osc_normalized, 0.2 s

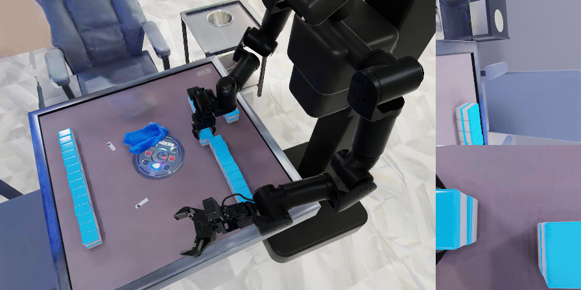R 317 -189 33, 0 0 -100, -100 2 0, 51. L 571 233 181, 96 -15 -23, -16 -99 -2, 107. Camera 571 581 1116, -22 -53 -82, -92 38 0

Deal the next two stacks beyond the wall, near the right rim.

[0.111, -0.007, 0.002, 0.000, 0.000, 0.000, 0.16, 0.000, 0.000, 0.000, 0.000, 0.000, 0.000, -1.00]
